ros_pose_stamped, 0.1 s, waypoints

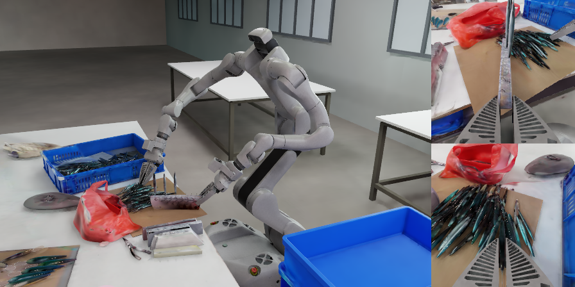R 586 -138 34, 55 35 -76, 53 -85 0, 10. L 410 172 42, 65 -29 -70, -41 -91 0, 25. Base. Camera 1010 1639 895, -40 -85 -34, -91 42 0
right_pose: {position: {x: 0.5862, y: -0.1381, z: 0.0342}, orientation: {x: -0.902, y: -0.260, z: -0.331, w: 0.097}}
right_gripper: {position: 0.0102}
left_pose: {position: {x: 0.4105, y: 0.1724, z: 0.0418}, orientation: {x: 0.902, y: -0.194, z: 0.376, w: 0.079}}
left_gripper: {position: 0.0255}
base: {forward: 0.0000, left: 0.0000, turn_left: 0.000}

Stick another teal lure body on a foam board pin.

right_pose: {position: {x: 0.5859, y: -0.1375, z: 0.0348}, orientation: {x: -0.903, y: -0.260, z: -0.329, w: 0.098}}
right_gripper: {position: 0.0000}
left_pose: {position: {x: 0.4104, y: 0.1725, z: 0.0419}, orientation: {x: 0.901, y: -0.196, z: 0.378, w: 0.080}}
left_gripper: {position: 0.0188}
base: {forward: -0.0007, left: 0.0008, turn_left: 0.000}
